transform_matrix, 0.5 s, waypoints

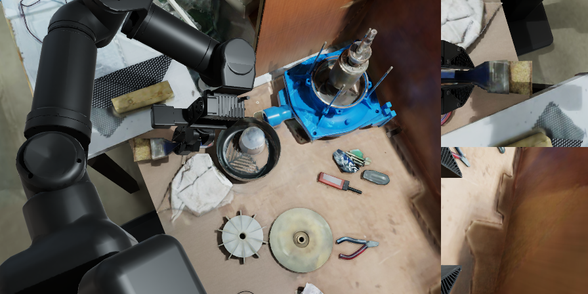R 485 -321 183, 78 24 -58, 29 -96 -1, 108. L 184 314 63, -44 12 -89, 31 95 -2, 23. Camera 171 21 1064, 10 23 -97, 91 -41 0
right matrix: 0.560 0.292 0.775 0.485 0.161 -0.956 0.244 -0.321 0.813 -0.012 -0.582 0.183; gripper: 0.108
left matrix: -0.845 0.309 -0.436 0.184 0.285 0.951 0.121 0.314 0.452 -0.022 -0.892 0.063; gripper: 0.023

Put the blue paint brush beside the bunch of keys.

left matrix: -0.886 0.080 -0.457 0.215 0.083 0.996 0.015 0.265 0.456 -0.024 -0.889 0.133; gripper: 0.000
